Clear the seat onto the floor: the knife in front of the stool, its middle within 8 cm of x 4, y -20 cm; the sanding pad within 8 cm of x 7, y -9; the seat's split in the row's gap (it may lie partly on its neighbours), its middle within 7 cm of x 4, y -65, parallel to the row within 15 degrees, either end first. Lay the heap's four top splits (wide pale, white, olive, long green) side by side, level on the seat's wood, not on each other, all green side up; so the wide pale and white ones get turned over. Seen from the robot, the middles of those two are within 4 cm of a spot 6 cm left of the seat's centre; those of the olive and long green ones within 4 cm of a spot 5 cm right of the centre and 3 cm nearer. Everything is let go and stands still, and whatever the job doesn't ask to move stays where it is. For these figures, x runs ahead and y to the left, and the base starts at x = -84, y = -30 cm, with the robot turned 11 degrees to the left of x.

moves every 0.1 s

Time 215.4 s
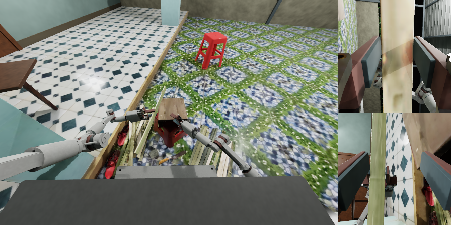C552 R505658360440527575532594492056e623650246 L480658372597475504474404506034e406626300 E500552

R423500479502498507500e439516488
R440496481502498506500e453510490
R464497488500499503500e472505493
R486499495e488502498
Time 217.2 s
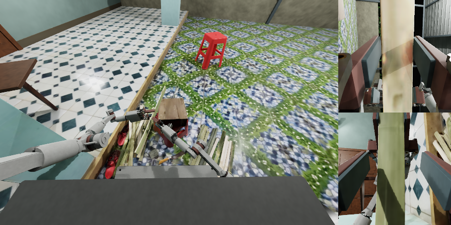C552 R479658355436522574525596493056e600654243 L480658372597475504474404506034e406626300 E500552

R496501501
R496501501499500500500
R496502501
R495501502
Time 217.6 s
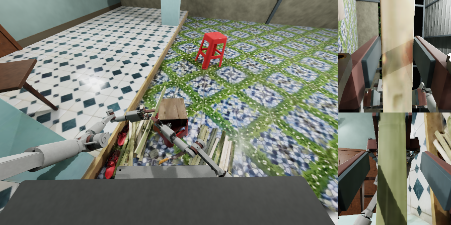C552 R478658355436523574525596492056e599654243 L480658372597475504474404506034e406626300 E500552

R496501502
R496501501
R498501500
hold
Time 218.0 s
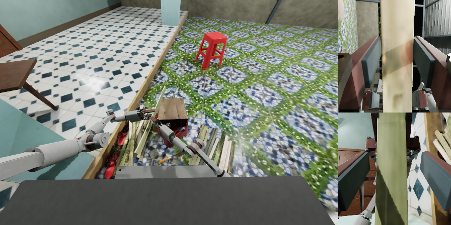C552 R477659356437523574525596492056e597654243 L480658372597475504474404506034e406626300 E500552

hold
hold
R500500500500500500461
R500500500500500500461
R500501500500500500472
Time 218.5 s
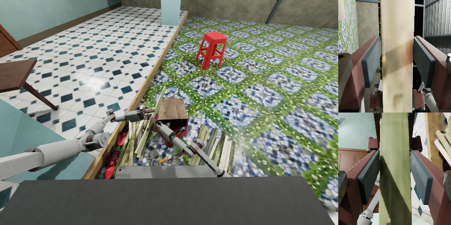C552 R476658356436523574525597492034e597654243 L480658372597475504475403505034e406626300 E500552

R500501500499500500483
R500501500499500500483
R500501500500500500483
hold
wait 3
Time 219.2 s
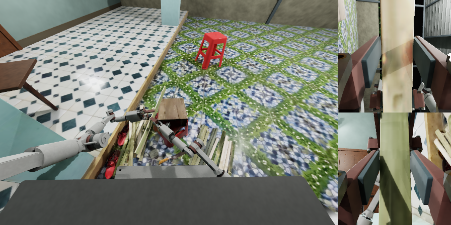C552 R476658356436523574525596491034e597654244 L480658372597475504475403506034e406626300 E500552

L500500501500500501527
L500500500500500500527
L500501500501500500521
L500501501500500500505
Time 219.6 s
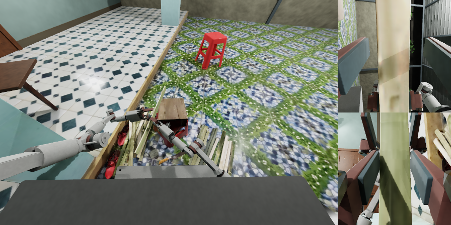C552 R476659356436523574525596491034e597654244 L480658372597474504474404506059e406626300 E500552

hold
Le501505495
Le502505495
hold
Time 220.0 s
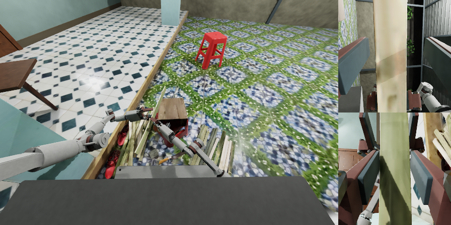C552 R476659355437524574525596491034e597654244 L480658372597475504474404506059e406627299 E500552

hold
L484490504502500508500
L468480508504500516500
L461477507506499518500
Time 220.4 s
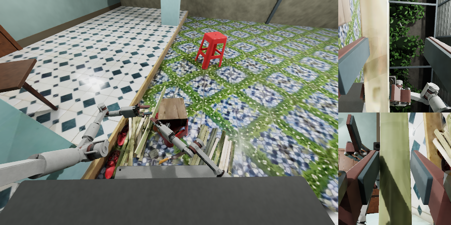C552 R476659355436524573525596491034e597654244 L471652374599488503488401503059e405633291 E500552

L461477507506499517500
L462477508505500517500
L461478509505500518500
L477487506504499510500
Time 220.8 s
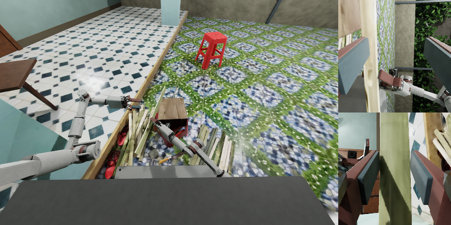C552 R476659355436524573525596491034e597654244 L456642378599512504512401496059e396633290 E500552

L494496502
hold
hold
hold
R503502505499500495490
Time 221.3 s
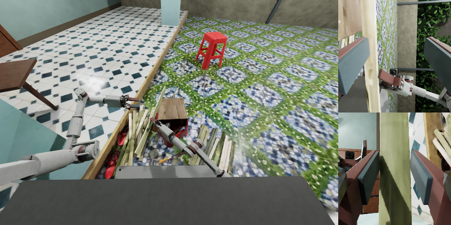C552 R476659355436524573525596491034e597654244 L455642378599513504513401496059e395633290 E500552

R507503510498500489490
R507500511498500488490
R507499511498500489490
R507500512498500488490
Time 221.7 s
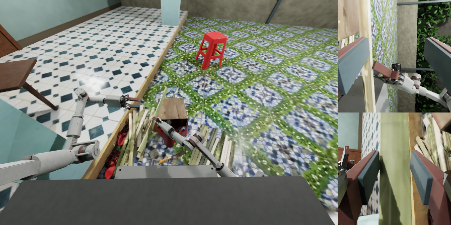C552 R480662359442538572542590487034e596653252 L455642378599513504513401496059e395633290 E500552

R506499511499500489490
R506499511498500489490
R507501512498500488490
R505499512499500489490
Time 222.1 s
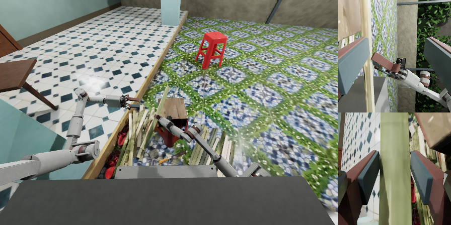C552 R483663364450550571558580484034e593651261 L456642378599513504513401496059e395633290 E500552

R506501511498500489490
R507501512497500488490
R506500511498500489490
R506500511498500489490
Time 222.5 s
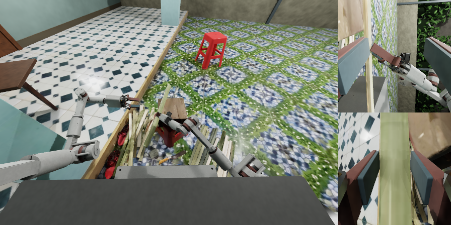C552 R486663369461561569572567482034e587647271 L456642378599513504513401496059e395633290 E500552

R507502512498500488490
R506500512498500489490
R506501511498500489490
R506501512498500488490
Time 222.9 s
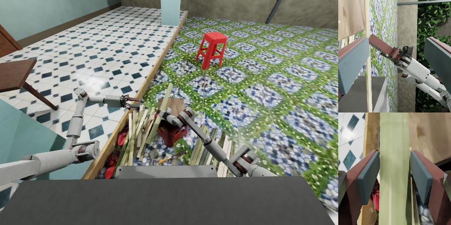C552 R490664373471569567582554480034e583643279 L456642378599513504513401496059e395633290 E500552

R506501511498500488490
R506501511498500488490
R507502512497500488490
R506501511498500489490
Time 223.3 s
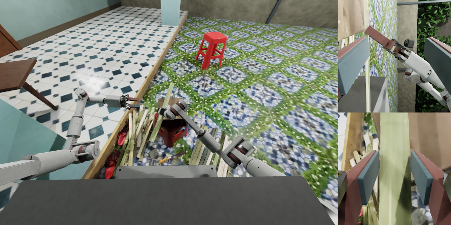C552 R493665378486576564591535478034e576636289 L456642378599513504513401496059e395633290 E500552

R506501511498500489490
R507502511497500488490e490480524
R507501511498500488490e491480523
R507501512499500488490
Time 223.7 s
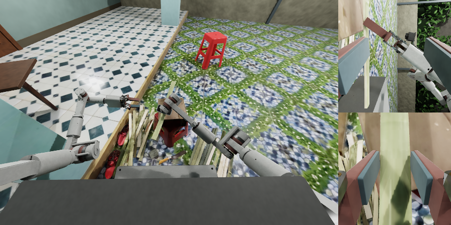C552 R496666383500579561596518477034e571629297 L456642378599513504513401496059e395633290 E500552

R506503511498500489490
R506504510498500490490
R504503507499500493490
R501505503499500497490
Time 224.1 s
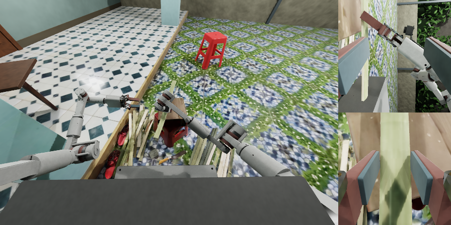C552 R498667386509580560597505478034e567624300 L456642378599513504513401496059e395633290 E500552

R501508501
R501509501500500499490
R501509501
R501508501
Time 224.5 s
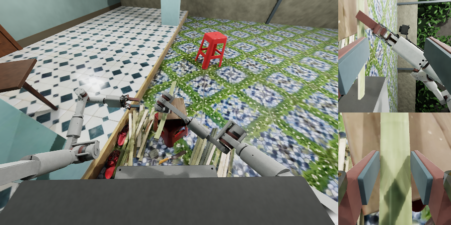C552 R499671386511580559597503478034e566625300 L456642378599513504513401496059e395633290 E500552

R501507501500500499490
R501507500
R500506500
R500505501500501499490
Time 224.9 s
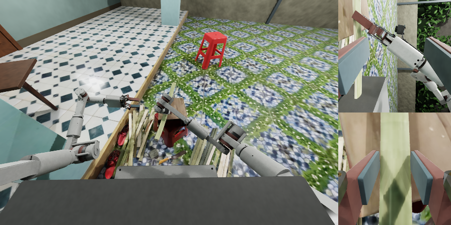C552 R499673386511580559598502478034e566625299 L456642378599513504513401496059e395633290 E500552

R501505501
R500504500
R501505500
R501505501499500499490
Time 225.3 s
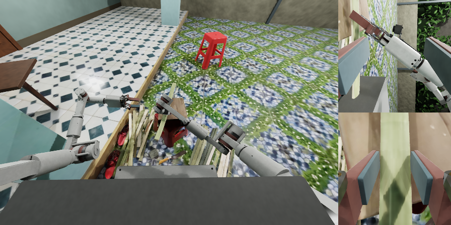C552 R499675387512580559597502478034e565625299 L456642378599513504513401496059e395633290 E500552

R501505501
R500504501
R500505500
R501505500
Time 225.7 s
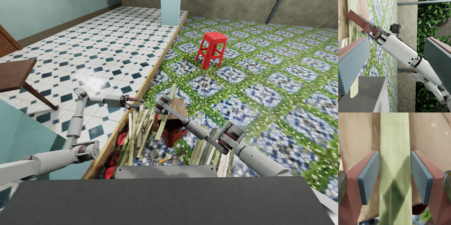C552 R499677387513580559597501478034e565625299 L456642378599513504513401496059e395633290 E500552

R501505500
R501504501
R501502501
R500501500
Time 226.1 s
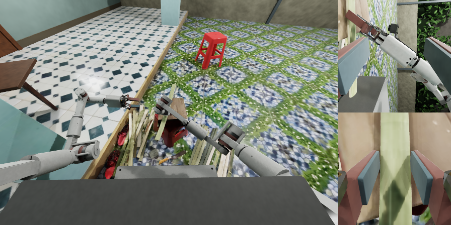C552 R499677387513580559598500478034e565625299 L456642378599513504513401496059e395633290 E500552

hold
hold
R501501500500500499514
R500501500500500499513
R499501500500500500511
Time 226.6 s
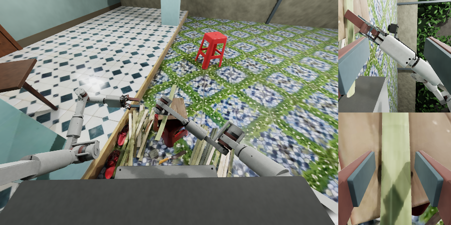C552 R499678387513580559597500478044e565625299 L456642378599513504513401496059e395633290 E500552

hold
hold
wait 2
R507481497501500504500
R513461494502500507500
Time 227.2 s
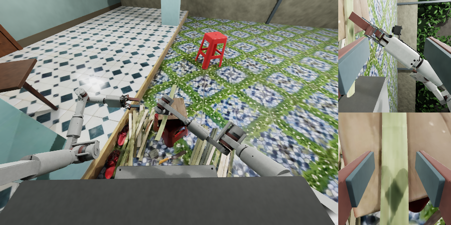C552 R500675386512580559598502478045e566626299 L456642378599513504513401496059e395633290 E500552

R524463491503500512500
R531473487504500517500
R537478486504500518500
R537478485504500518500
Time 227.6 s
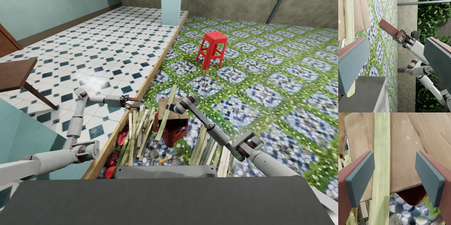C552 R511661381494578562595525479045e587634294 L456642378599513504513401496059e395633290 E500552

R537478485504500518500
R537478485504500517500
R537477485504501517500
R537477484503501518500
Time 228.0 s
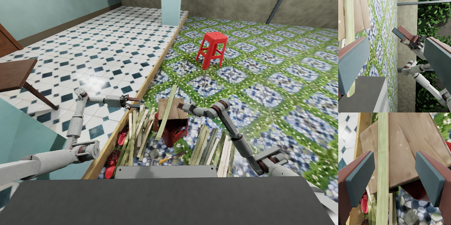C552 R526649374470568567582554482045e611642279 L456642378599513504513401496059e395633290 E500552

R537478484503500517500
R537478485504500517500
R537478485504501517500
R538478484504501517500
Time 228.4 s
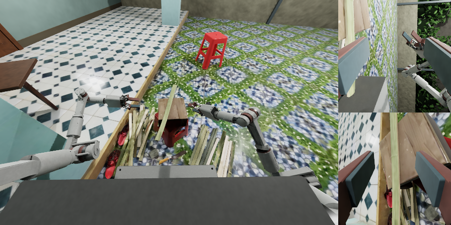C552 R541638368453554570564575485045e630643261 L456642378599513504513401496059e395633290 E500552

R537478484504500517500
R538480484503500517500
R523490491501501509500
R509501497
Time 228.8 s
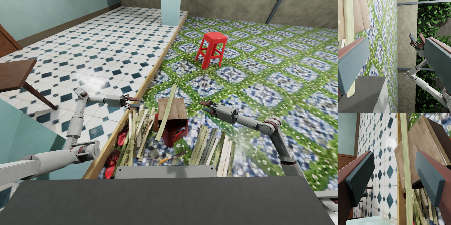C552 R553631364446542573550586488045e644640245 L456642378599513504513401496059e395633290 E500552

hold
hold
hold
L500503501499500501500e500500501
L501511503499498502500e502501500
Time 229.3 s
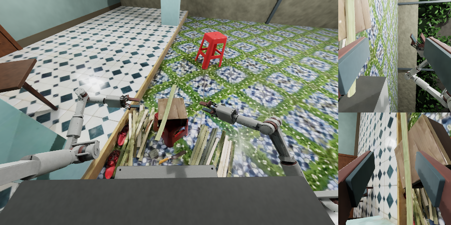C552 R553631364445542573549586488045e644640245 L455642378599514504514401496059e395633290 E500552

L502521507499496504500e505504497
L503531509498495506500e508505496
L503539511497493508500e511506494
L502548512497492510500e514508491
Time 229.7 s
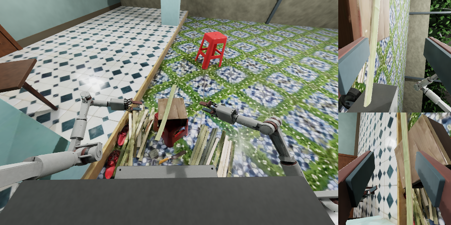C552 R553631364445542573549586488045e644640245 L456657383596525513525403502059e400636288 E500552

L500556511498491512500e516509490
L498561511498490514500e518510487
L495566509498490515500e520510486
L491568506499490517500e521509486
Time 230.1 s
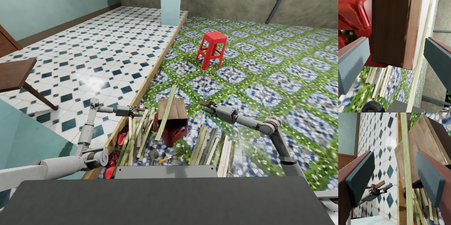C552 R553631364445542573549586488045e644640245 L455680388587543525542410508059e406639284 E500552

L487569503499490518500e522510484
L483569500499491519500e523509484
L479567496500492520500e524508483
L477563493501494520500e524507482
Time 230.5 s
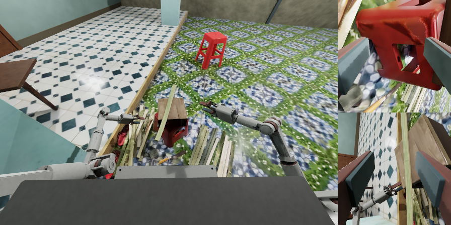C552 R553631364445542573549586488045e644640245 L445713388563569536568429518059e417643276 E500552

L475558490502495521500e524506481
L474552488503496521500e525506480
L475546486503498521500e524505480
L475538486503499520500e523503482
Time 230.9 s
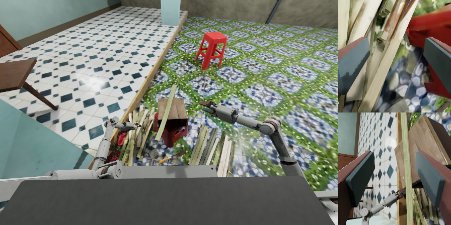C552 R553631364445542573549586488045e644640245 L432734384535583543586454519059e427644268 E500552

L476531486503500519500e522502482
L479525487504502519500e521501483
L483519487504503518500e520501483
L486515488503503515500e518500485
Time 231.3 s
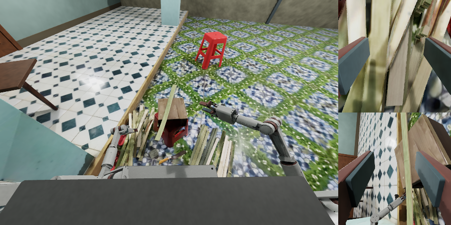C552 R553631364445542573549586488045e644640245 L422744379512588547597479515059e436645261 E500552

L489511490503504513500e516499487
L492507492503504512500e514499488
L495505493503504510500e512499490
L497503495502503508500e510499492
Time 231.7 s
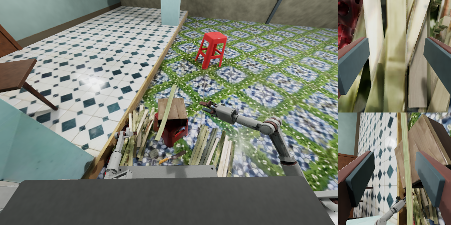C552 R553631364445542573549586488045e644640245 L419746376499586551600496509059e441644257 E500552

L498502496501502506500e507499495
L500501499501502503500e504500497
Le501500499
hold
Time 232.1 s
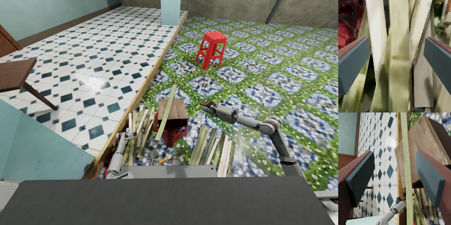C552 R553631364445542573549586488045e644640245 L418746376497586551600500507059e443644256 E500552

hold
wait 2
L500502499499500500488
L501504499499500500488
L502505499498500500491e485507497
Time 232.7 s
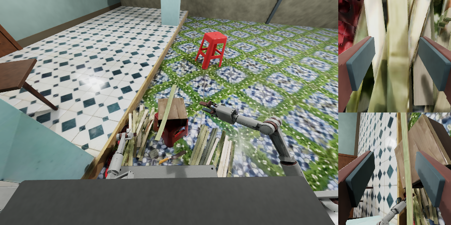C552 R553631364445542573549586488045e644640245 L419747375497586551600500507048e443644256 E500552

L501504500e479509497
L498505499
L499505499498500500500
L500504500e483506501
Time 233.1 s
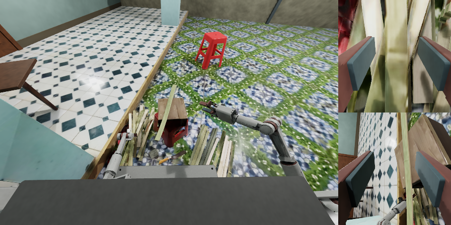C552 R553631364445542573549586488045e644640245 L419750374497588548600500507048e438646255 E500552

L501503501499500500500e478508499
L499506498498501501500
L500504500
L500503501e482505500
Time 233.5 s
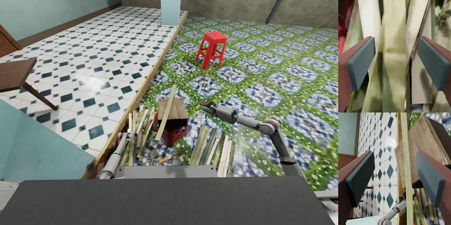C552 R553631364445542573549586488045e644640245 L420751374497589546600499507048e432648255 E500552

L499504500e477507498
L497505499
L498505499
L499505500e485503501
